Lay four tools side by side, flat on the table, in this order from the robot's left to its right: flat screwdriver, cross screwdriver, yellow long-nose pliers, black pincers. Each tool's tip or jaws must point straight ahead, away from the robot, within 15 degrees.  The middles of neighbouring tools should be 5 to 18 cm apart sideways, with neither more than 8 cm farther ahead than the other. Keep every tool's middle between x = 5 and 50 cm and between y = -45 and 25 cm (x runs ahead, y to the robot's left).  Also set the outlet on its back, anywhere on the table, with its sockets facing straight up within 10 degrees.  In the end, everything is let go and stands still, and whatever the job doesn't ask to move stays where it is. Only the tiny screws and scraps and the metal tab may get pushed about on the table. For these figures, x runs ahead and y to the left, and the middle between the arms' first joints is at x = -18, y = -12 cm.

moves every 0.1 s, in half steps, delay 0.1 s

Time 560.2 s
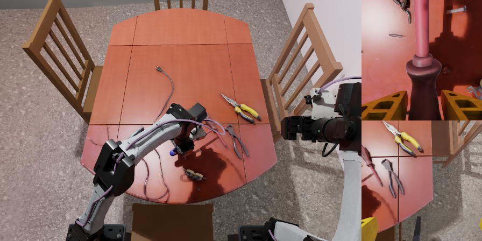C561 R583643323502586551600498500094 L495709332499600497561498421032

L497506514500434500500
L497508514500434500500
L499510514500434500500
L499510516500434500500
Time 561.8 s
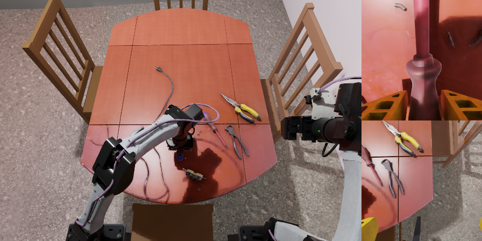C561 R583643323502586551600498500094 L494715333502600498600498498032

L492540505498494504500
L494534506498494504500
L494536506498494504500
L492534503498494504500
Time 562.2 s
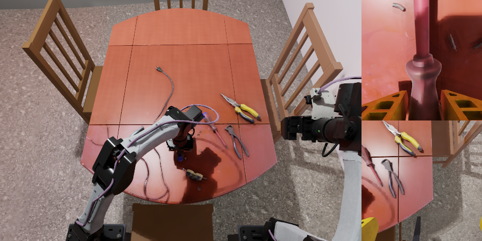C561 R583643323502586551600498500094 L494716333502600498600498499032

L492532503498494504500
L492530503498494504500
L494526506498494504500
L495524508498494504522
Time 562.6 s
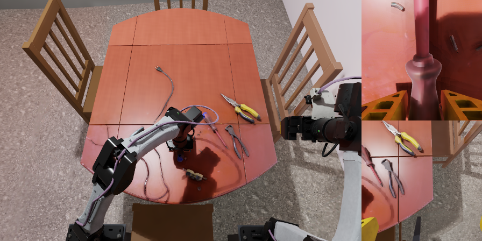C561 R583643323502586551600498500094 L494717333502600499600498499032

L497524510498494504522
L499518508498496504515
L503510508
L503504508
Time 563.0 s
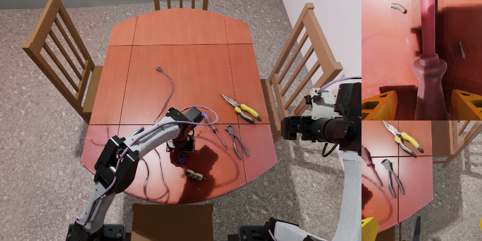C561 R583643323502586551600498500094 L494720334501600497600499501052

L504502506
L502502504
L502502504
L500502504
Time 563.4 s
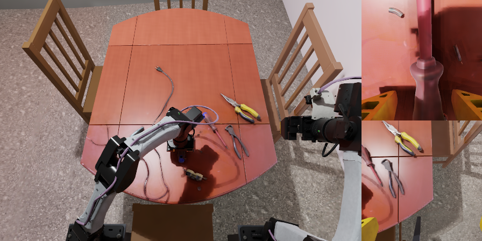C561 R583643323502586551600498500094 L494720334501600498600499501052

L498504500
L496504500
L496502500
hold
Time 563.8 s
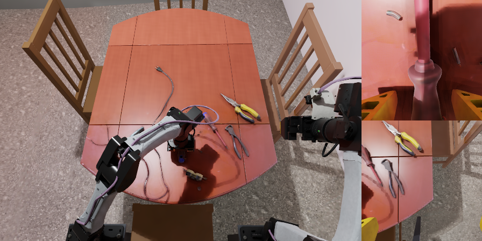C561 R583643323502586551600498500094 L494720334501600498600499501052

hold
hold
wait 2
L500480500
L500462500
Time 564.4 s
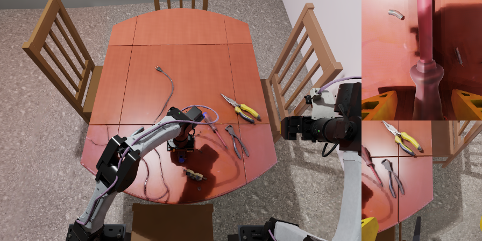C561 R583643323502586551600498500094 L494720334501600497600499501052

L500440500
L498426498
L478418493502500500500
L461414487504500502500
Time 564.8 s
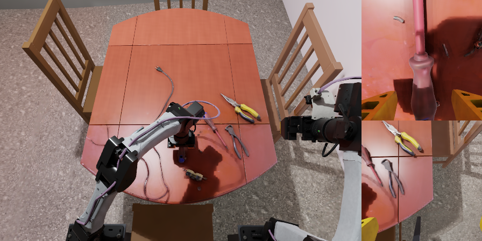C561 R583643323502586551600498500094 L495712336502600498600498501052

L457426485
R489520511494496500460 L443422486510502501500
R477542520490494501460 L431426483512504499500
R472556530486492501474 L423432483514504499500
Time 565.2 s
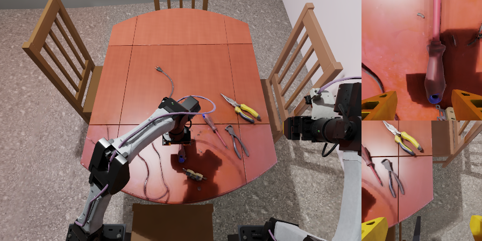C561 R581645324501587549600498502055 L487703334500600499600500503052

R467566538484492501494 L426430491518504497500
R469566542484494499500 L432432495522506495500
R467568544484494497500 L434436496522508497500
R480546533490496497500 L454452499518508497500
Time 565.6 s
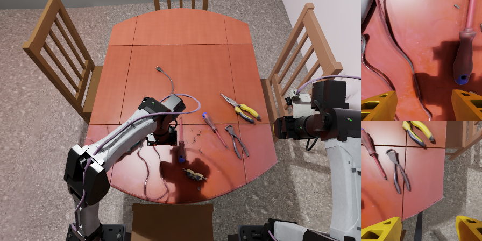C561 R575657329496592539600500509050 L475694331500600504600500504052

R480546533490496497500 L454452499518508497500
R478550535490496497500 L448454496518508497500
R467564540484494497500 L434448492518506499500
R476554530486496497500 L450452497516506497500
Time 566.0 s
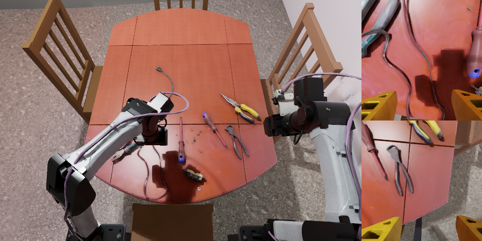C561 R570665334495595532599500514050 L467689331500600510600500504052

R476554530486496497500 L450448497518506497500
R474554530488496497500 L447454490516508499500
R466566536484492497500 L433452487516508501500
R474554526486494497500 L449456491516506499500
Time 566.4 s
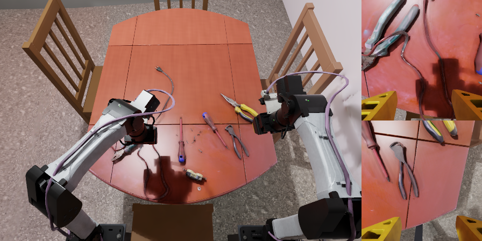C561 R566673338495597525598501518050 L460683331501599515600498504052

R476554528486494495500 L447454490516508499500
R474552530486494495500 L445456486516508501500
R467562538484492495500 L431454483516508501500
R476546530488494495500 L447462486514508501500
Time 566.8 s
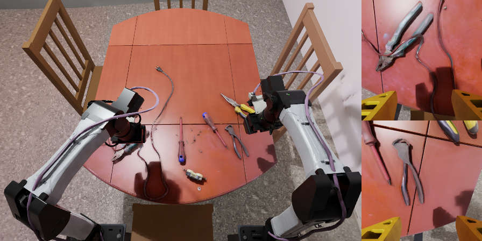C561 R561685343495599514597501523050 L450676330502597523600497504052

R476542530490496495500 L447458484514508501500
R474540532490494495500 L443458486514508503500
R467548540488492495500 L435454484514508503500
R468556536484492495500 L433452481516508501500
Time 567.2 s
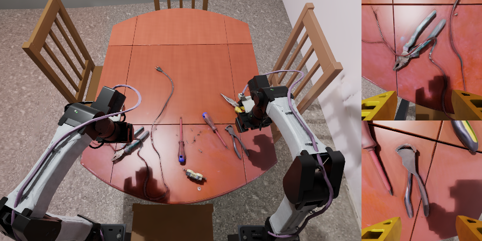C561 R556693348496600509596502527050 L440669330502596528600497505052

R474550526484494495500 L443454482514510501500
R483536519488494495500 L455462485512512501500
R487524511490496495500 L467470488510512499500
R492512503492498495500 L487476491510512499500
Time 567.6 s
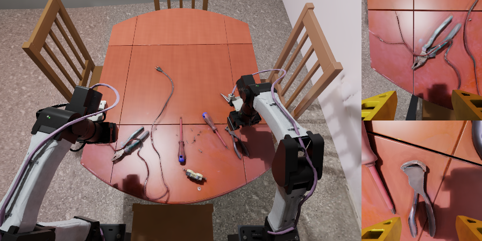C561 R552701353496600503595502530050 L430664328500595532600499505052

R494510500492498495500 L490472493512510497500
R494510498490498495500 L492472493512510497500
R496512498490498495500 L490472495512508497500
R496514496490498495500 L490470495512508497500
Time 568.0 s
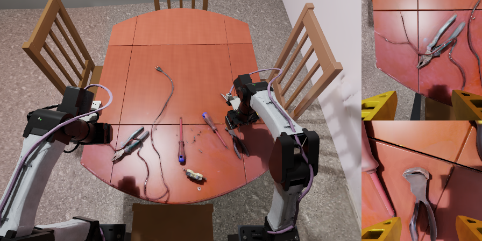C561 R551702355497600503595502531050 L427663327500595533600499504052

R497514492490498495500 L492468497514508495500
R496512494490498495500 L492468497514508495500
R496512496490496495500 L492466497514508495500
R496510494490498495500 L498470498514508497500
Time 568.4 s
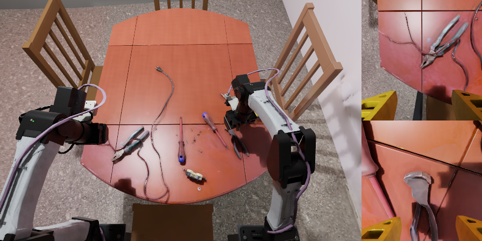C561 R550704356497600501595502532050 L425662327500594534600498503052

R499508490490498495500 L504474500512508497500
R501504488492498495500 L508478501512508497500
R501502488492498495500 L508478501512508497500
R503502490492498495500 L508478501512506497500
